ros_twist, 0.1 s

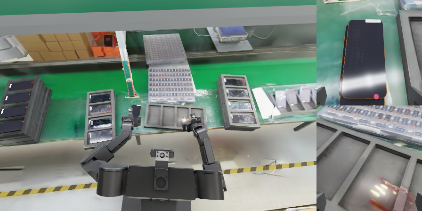R 464 -183 136, 78 37 -50, 43 -90 0, 94. L 469 215 106, 73 -3 -68, -2 -100 2, 88. Camera -91 17 1198, 53 1 -85, 6 -100 2

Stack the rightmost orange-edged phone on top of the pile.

right_twist: {linear: {x: 0.000, y: 0.000, z: 0.000}, angular: {x: 0.00, y: 0.00, z: 0.00}}
right_gripper: {position: 0.096}
left_twist: {linear: {x: -0.005, y: -0.001, z: 0.004}, angular: {x: 0.00, y: 0.00, z: 0.00}}
left_gripper: {position: 0.089}
